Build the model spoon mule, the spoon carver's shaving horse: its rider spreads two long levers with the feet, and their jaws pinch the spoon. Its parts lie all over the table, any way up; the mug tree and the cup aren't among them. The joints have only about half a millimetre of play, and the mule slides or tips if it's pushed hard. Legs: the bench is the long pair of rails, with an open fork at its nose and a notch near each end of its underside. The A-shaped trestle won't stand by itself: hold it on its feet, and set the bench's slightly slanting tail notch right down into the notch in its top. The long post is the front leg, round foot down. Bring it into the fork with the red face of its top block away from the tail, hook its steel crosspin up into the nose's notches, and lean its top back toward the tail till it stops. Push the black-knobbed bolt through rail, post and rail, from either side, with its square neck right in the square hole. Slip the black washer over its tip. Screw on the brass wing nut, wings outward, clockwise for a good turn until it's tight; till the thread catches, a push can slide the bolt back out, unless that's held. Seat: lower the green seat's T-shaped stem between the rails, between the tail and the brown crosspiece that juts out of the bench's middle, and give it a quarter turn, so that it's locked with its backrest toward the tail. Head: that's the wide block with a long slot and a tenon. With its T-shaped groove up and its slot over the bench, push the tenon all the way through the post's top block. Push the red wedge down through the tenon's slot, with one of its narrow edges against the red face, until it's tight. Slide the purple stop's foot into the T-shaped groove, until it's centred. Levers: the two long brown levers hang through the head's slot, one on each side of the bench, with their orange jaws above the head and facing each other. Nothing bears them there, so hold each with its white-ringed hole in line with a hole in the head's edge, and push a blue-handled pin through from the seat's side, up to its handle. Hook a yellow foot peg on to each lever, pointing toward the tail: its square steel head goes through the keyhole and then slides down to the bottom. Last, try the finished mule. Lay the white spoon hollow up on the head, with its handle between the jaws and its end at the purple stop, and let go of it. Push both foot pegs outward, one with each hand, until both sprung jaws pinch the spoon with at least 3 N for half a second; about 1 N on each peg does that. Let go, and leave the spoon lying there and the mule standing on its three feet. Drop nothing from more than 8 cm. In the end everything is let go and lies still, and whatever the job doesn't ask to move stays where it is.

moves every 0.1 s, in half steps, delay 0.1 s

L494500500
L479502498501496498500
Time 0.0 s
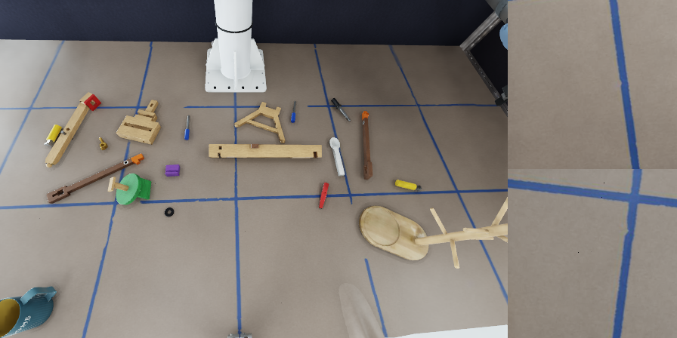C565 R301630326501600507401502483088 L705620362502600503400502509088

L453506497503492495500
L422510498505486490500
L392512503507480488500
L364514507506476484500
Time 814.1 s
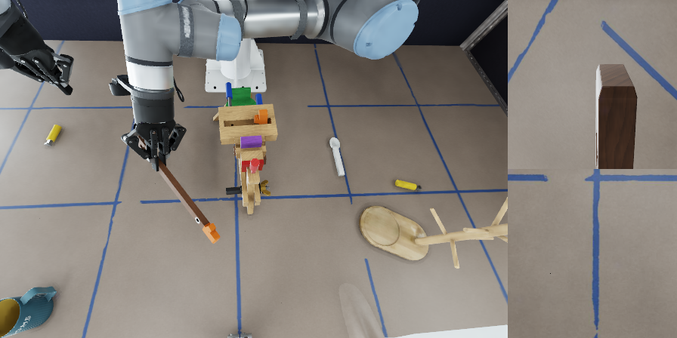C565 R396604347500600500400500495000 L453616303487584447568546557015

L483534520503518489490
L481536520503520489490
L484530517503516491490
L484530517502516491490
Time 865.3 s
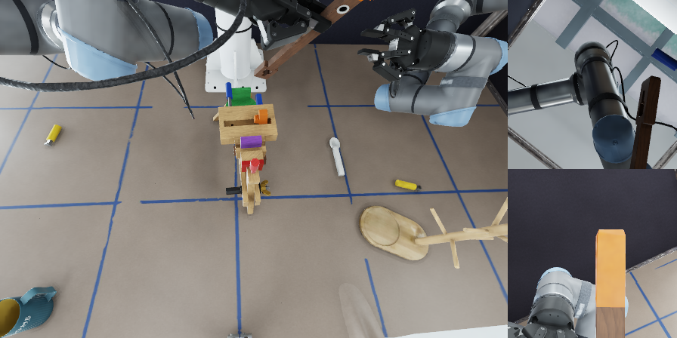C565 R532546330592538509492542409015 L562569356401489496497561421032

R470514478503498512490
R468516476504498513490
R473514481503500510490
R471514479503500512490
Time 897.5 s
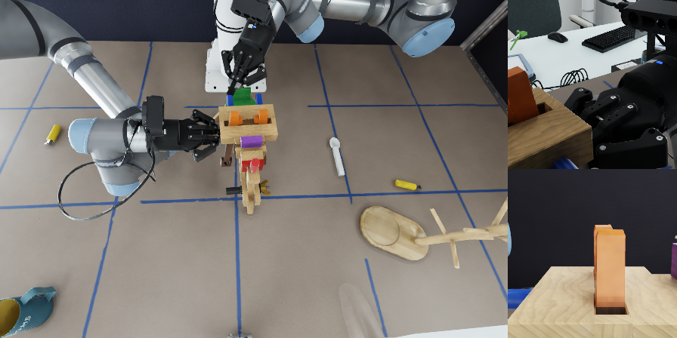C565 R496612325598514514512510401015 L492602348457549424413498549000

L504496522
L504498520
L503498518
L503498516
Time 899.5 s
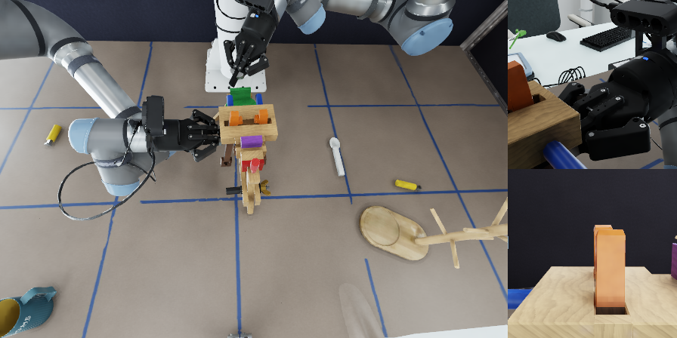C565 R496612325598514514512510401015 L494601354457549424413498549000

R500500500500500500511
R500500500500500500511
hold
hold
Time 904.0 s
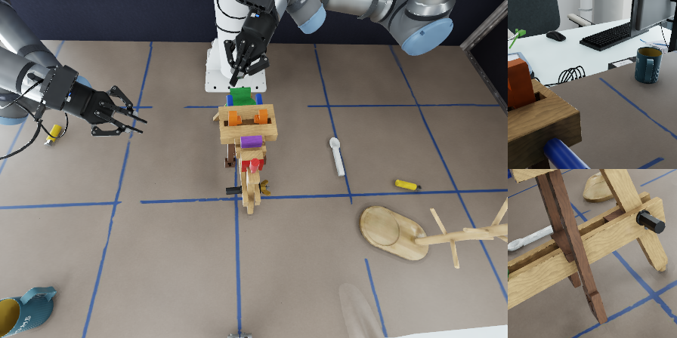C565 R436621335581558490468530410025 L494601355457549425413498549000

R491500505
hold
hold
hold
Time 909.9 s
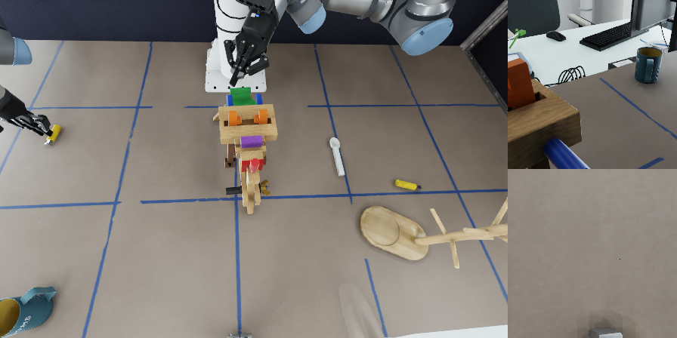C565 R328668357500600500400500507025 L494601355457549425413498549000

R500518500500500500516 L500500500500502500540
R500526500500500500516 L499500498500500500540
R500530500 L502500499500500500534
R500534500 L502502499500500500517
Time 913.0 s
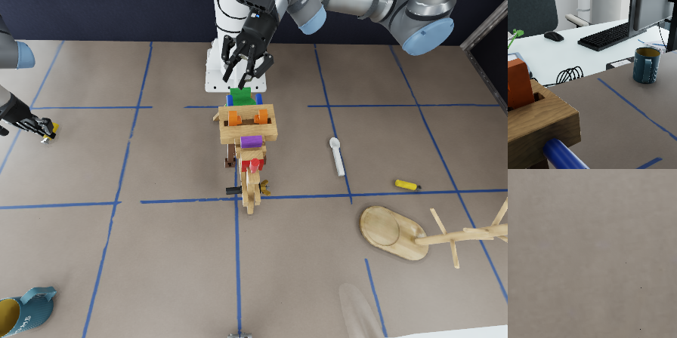C565 R328671357500600500400500507022 L494601355456549425413498550042

R498482501
R498484501
R499486502
R499486502
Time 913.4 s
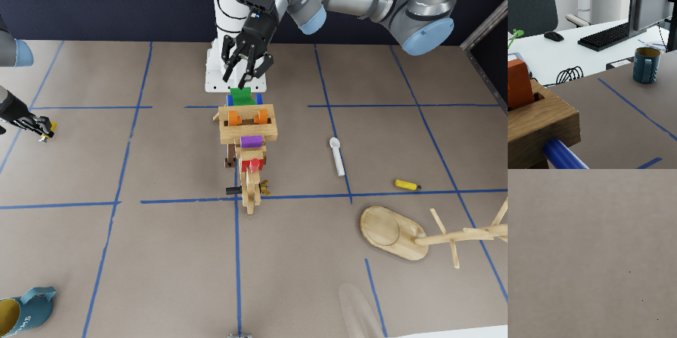C565 R328669357500600500400500507022 L494601355456549425413498550042

R499488502
R498488501
R498490501
R498490501
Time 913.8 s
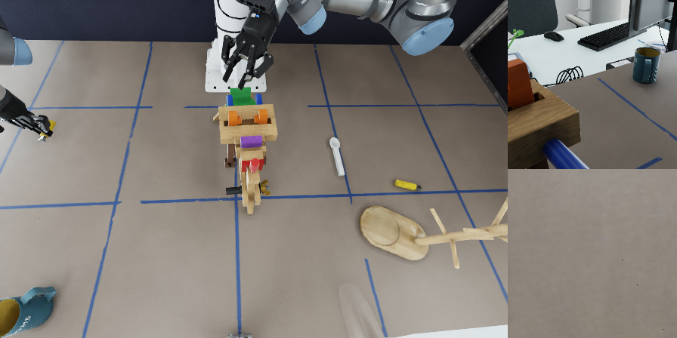C565 R328668357500600500400500507022 L494601355456549425413498550042

R498490501
R498490501
R498492501
R498492501
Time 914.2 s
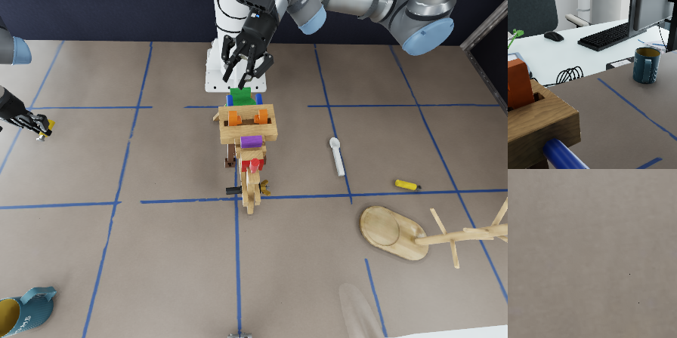C565 R328667357500600500400500507022 L494601355456549425413498550042

R498492501
R499490502
R499490502
R499490502
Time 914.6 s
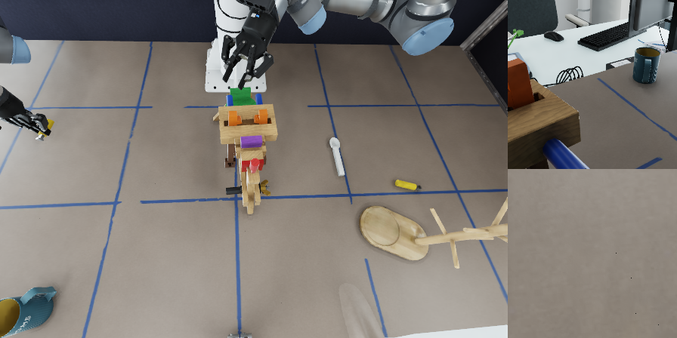C565 R328666357500600500400500507022 L494601355456549425413498550042

R498492501
R498494501
R498496501
hold
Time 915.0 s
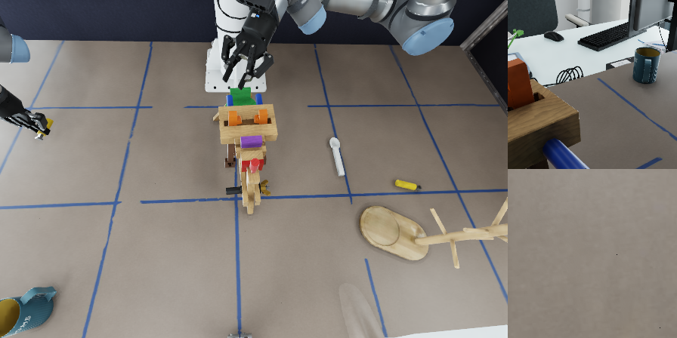C565 R328665357500600500400500507022 L494601355456549425413498550042

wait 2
R516496489498500499490
R564486456487500491490
R638468411471500479490
R732438366453500462490
R708442384459500466490
R775406366449504448490
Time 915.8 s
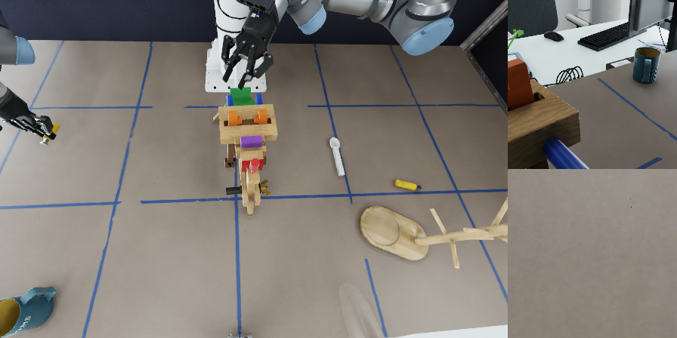C565 R341661348507599490400508506022 L494601355456549425413498550042

R713422403463504459490
R783376393455506438490
R721400424466506450490
R789344420459508427490
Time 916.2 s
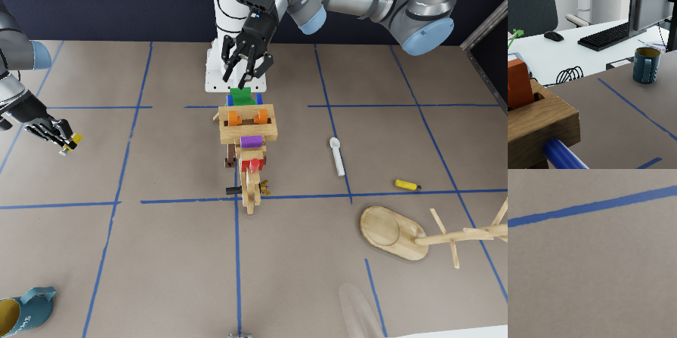C565 R371651334525593472404528505022 L494601355456549425413498550042

R724374446470506442490
R780316452467508418490
R714352470477506436490
R754298483479506415490
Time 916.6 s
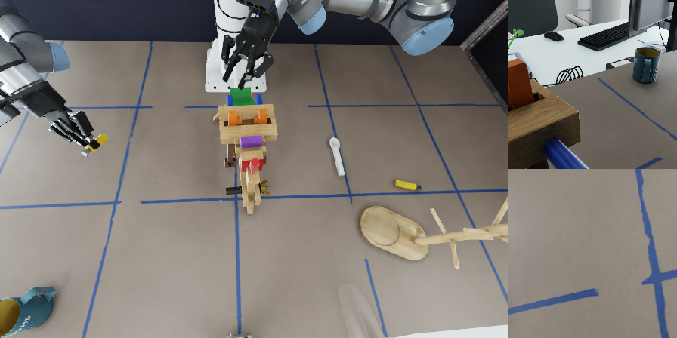C565 R401634326547577458415553501022 L494601355456549425413498550042

R690342494486504433490
R711298508488504416490
R653346511493502435490
R661318523496502424490
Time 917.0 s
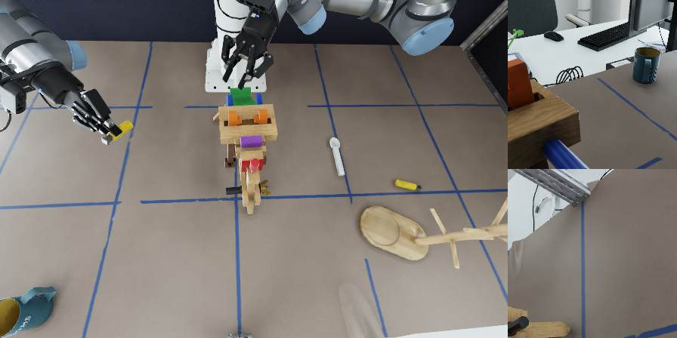C565 R427613324567556451435576498022 L494601355456549425413498550042

R645318530499500425490
R622340531501498433490
R585382525500498452490
R551426516502498470490
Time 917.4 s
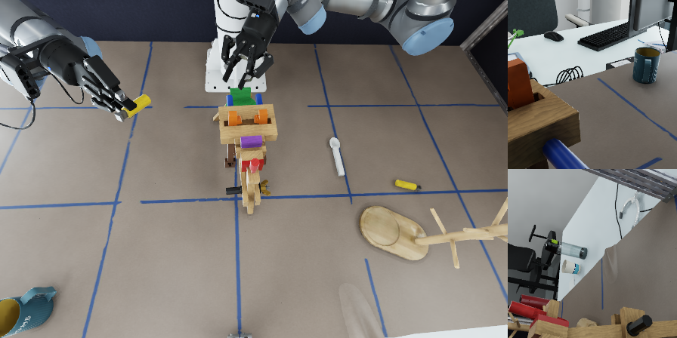C565 R444592327580533451460592497022 L494601355456549425413498550042

R528460510501500483490
R514480506502500491490
R509490503
R505496503
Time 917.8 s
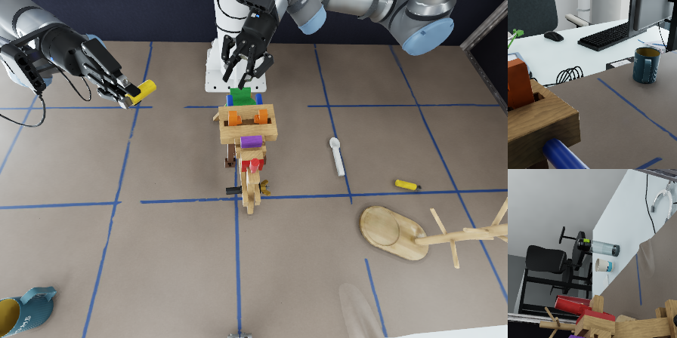C565 R449586328583526451469595498022 L494601355456549425413498550042

R504498501
hold
hold
hold
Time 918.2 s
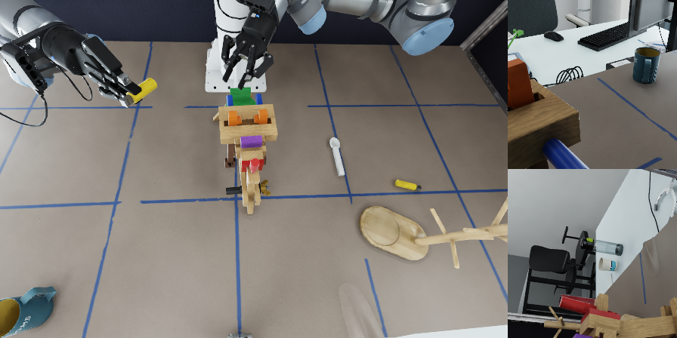C565 R449585328584525451470595498022 L494601355456549425413498550042

hold
R498504499
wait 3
L515474479490494495500
L550418437468484482500
L588362403447474468500
L601344397444470465500
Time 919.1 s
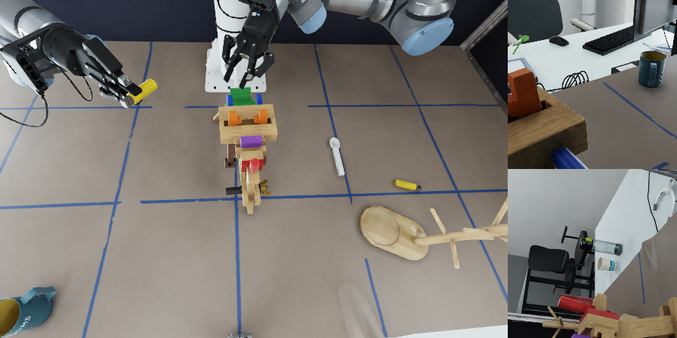C565 R449586328583525451470595498022 L496598352459547422412503548042

L584372419454476470500
L557412447469482480500
L533450471484490488500
L516474485492494494500
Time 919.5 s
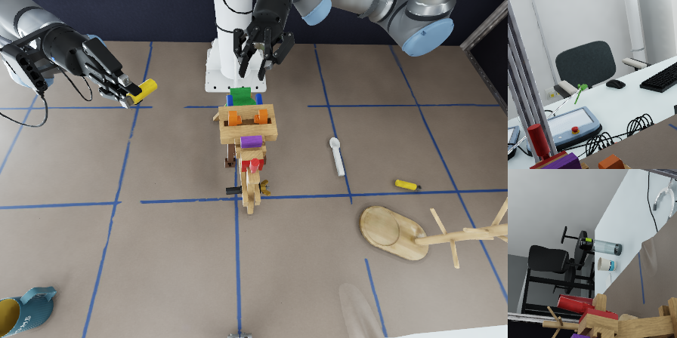C565 R449586328583525451470595498022 L506582342473534410409522536042

L508486491
L505492494
L503496497
hold
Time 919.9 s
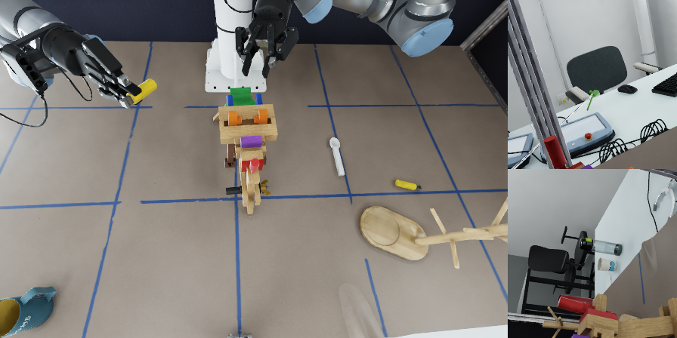C565 R449586328583525451470595498022 L507580341475532409409525534042

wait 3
L503500497499500496500
L517494487492496486500
L536482468484488467500
L562462450471480446500
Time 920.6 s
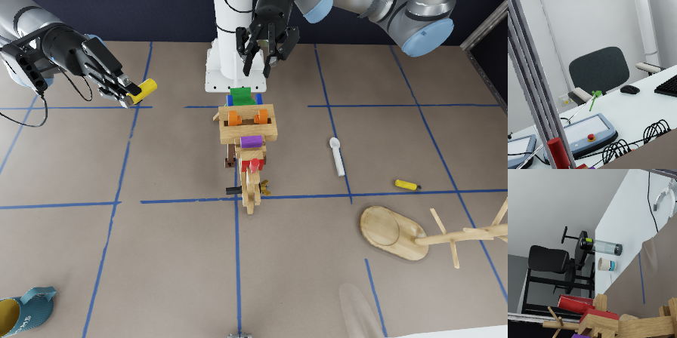C565 R449585328583525451470595498022 L508579340476532408409527533042

L585440435463472423500
L604412427452464402500
L614382426446458382500
L614350435441452365500
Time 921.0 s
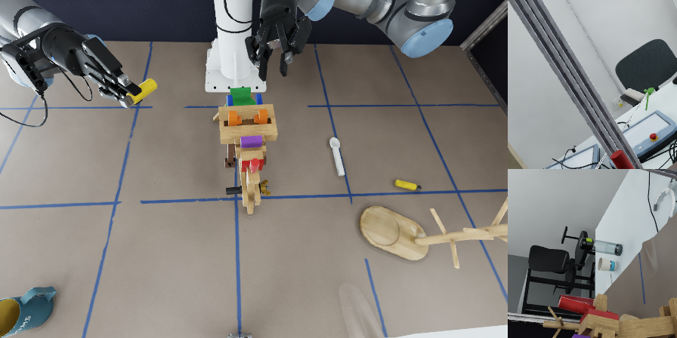C565 R449585328583525451470595498022 L517573333494522403419556517042

L602320449439446351500
L580296466438442341500
L550280485438440335500
L516276506438438333500
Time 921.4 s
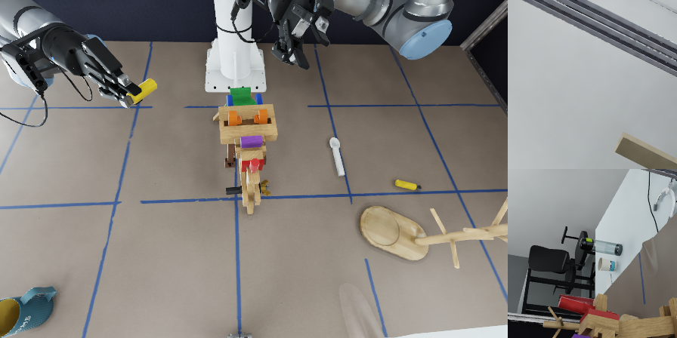C565 R449585328583525451470595498022 L531553326520492402465592485042

L482282522441438336500
L450300534443440344500
L425324541446442355500
L411354543449448369500
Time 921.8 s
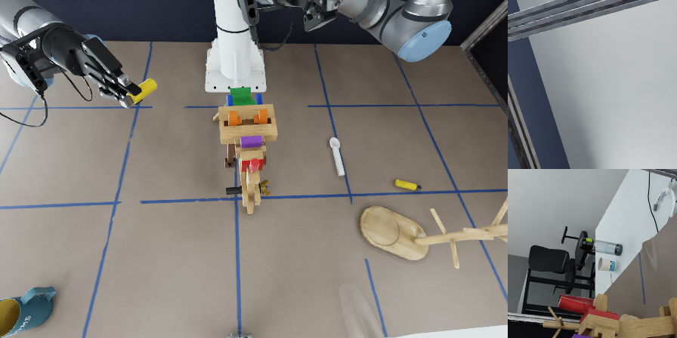C565 R449585328583525451470595498022 L531526327524452416536585461042

L406384543456456388500
L415416536462464409500
L433444526472474435500
L455466518483484457500
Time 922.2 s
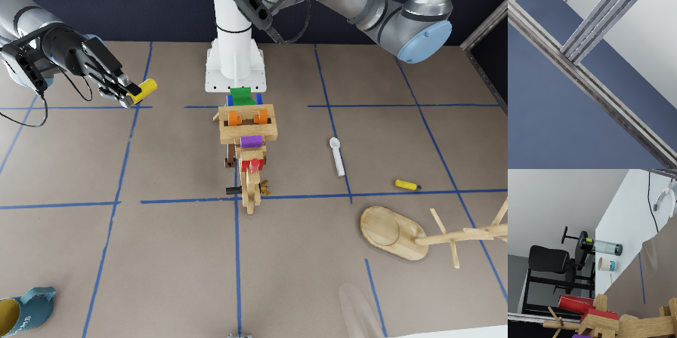C565 R449585328583525451470595498022 L521511332509428431577549460042

L472482510491490476500
L485492505494496487500
L492496502498498494500
L496498501
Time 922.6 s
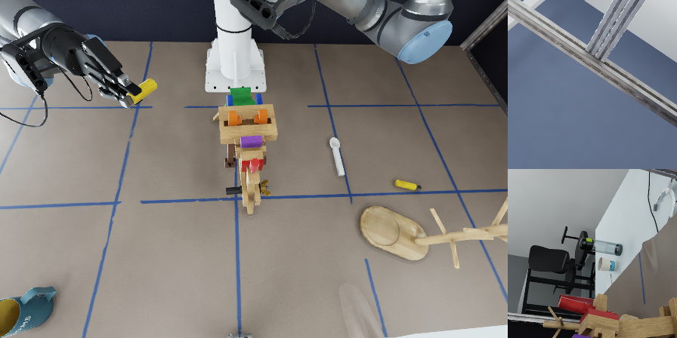C565 R449585328583525451470595498022 L517508334503424436585535462042

hold
hold
hold
L496498501499498496500
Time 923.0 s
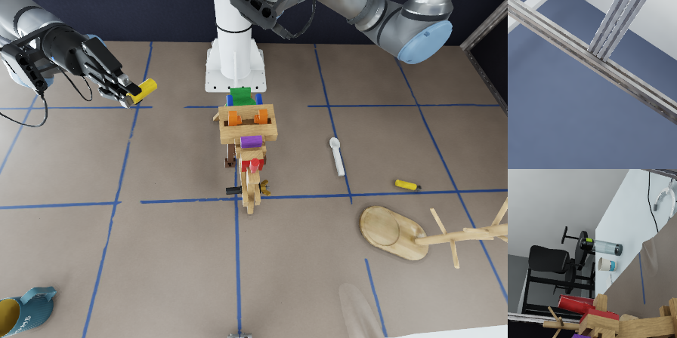C565 R449585328583525451470595498022 L516507334502423436586534462042

L486496502495496489500
L470494505491490478500
L450494507486484460500
L428496509481478443500
L403502510476474426500
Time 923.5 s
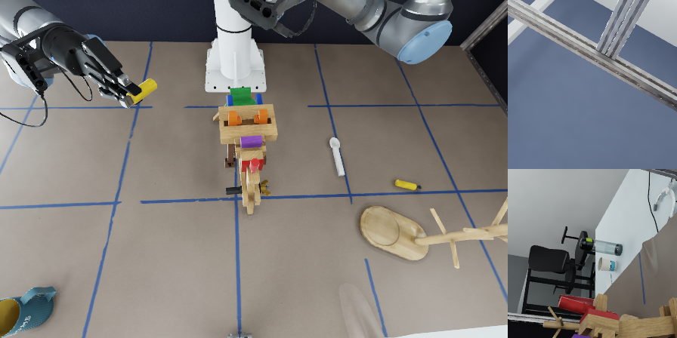C565 R449585328583525451470595498022 L513506334498421438590526464042

L381512513469470411500
L362528512464468400500
L347550512459466389500
L338574511454466380500
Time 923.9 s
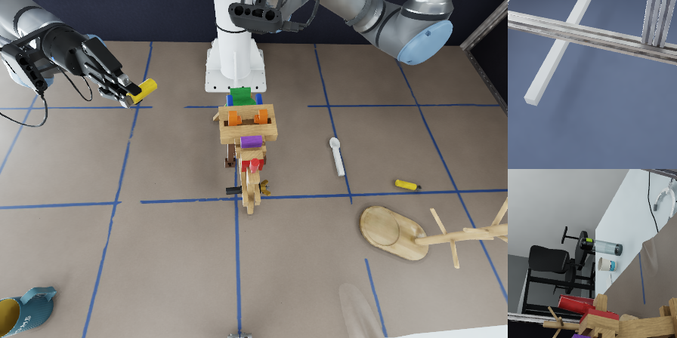C565 R449585328583525451470595498022 L500507336476419446596489474042

L336602511450468373500
L340630510448472367500
L352658508447478365500
L371682509447486365500
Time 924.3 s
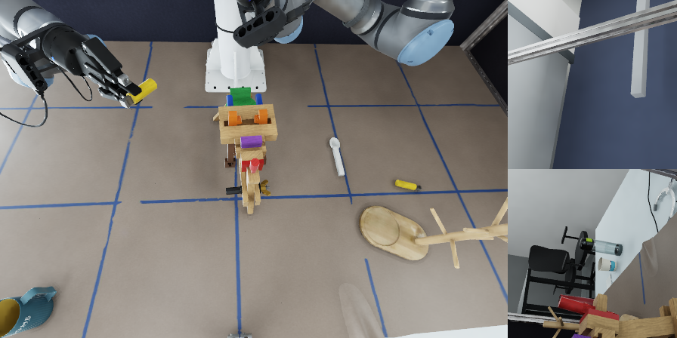C565 R449585328583525451470595498022 L482515337447428455583445492042

L395700512450494367500
L424710516451500371500
L452714521457508375500
L479710527461514384500
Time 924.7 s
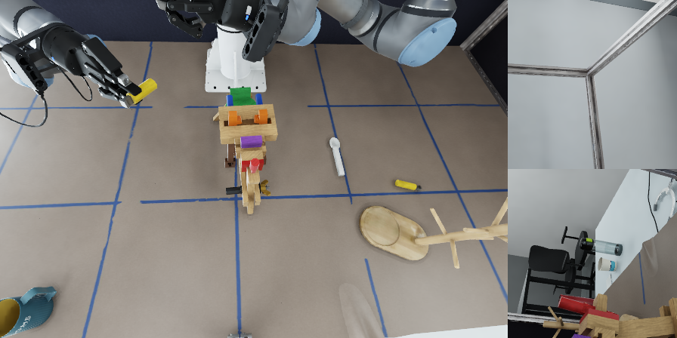C565 R449585328583525451470595498022 L466540339414463465534407515042

L503698532468520393500
L524682539473522404500
L539660541481524414500
L548636542484524425500
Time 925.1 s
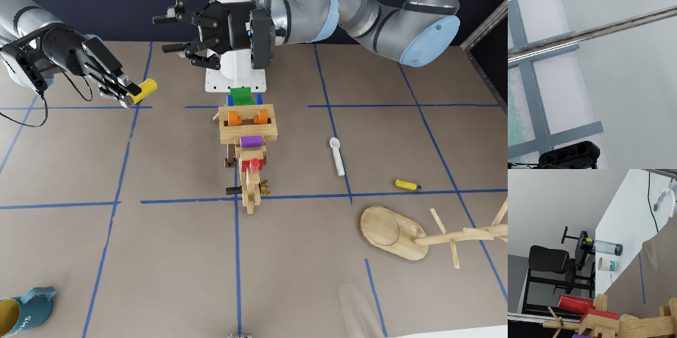C565 R449585328583525451470595498022 L464564343403502474491405528042

L549612540490522438500
L543586533494518452500
L535560525496514466500
L524538516498508478500
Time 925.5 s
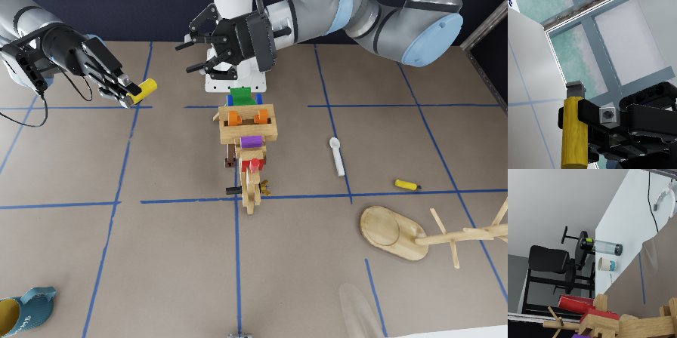C565 R449585328583525451470595498022 L470579348405527482468412535042

L513522509498504488500
L507512502500502494500
L504506499
hold
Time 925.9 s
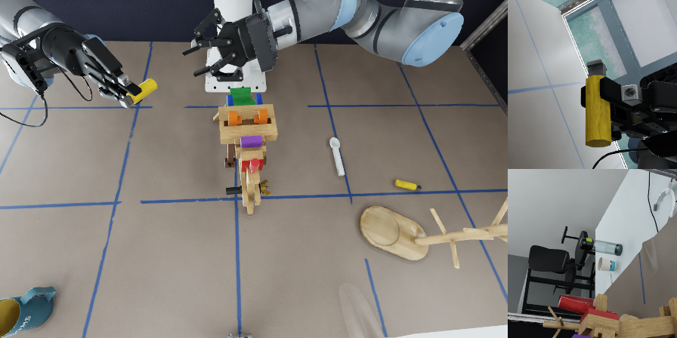C565 R449585328583525451470595498022 L472582350407534485463415537042

hold
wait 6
L485502492
L450512473
L405520447
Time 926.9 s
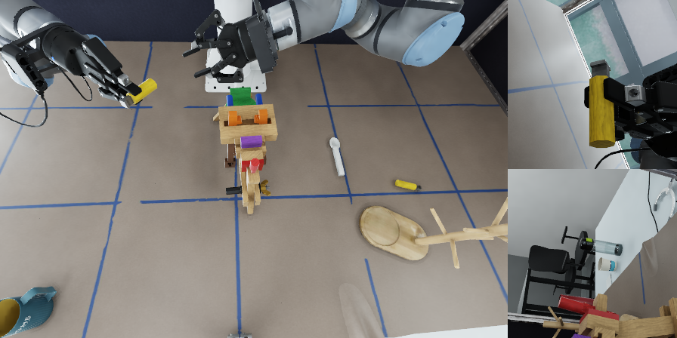C565 R449585328583525451470595498022 L471582349407534485463415536042

L368528427
L353528421
L369524432
L405518455
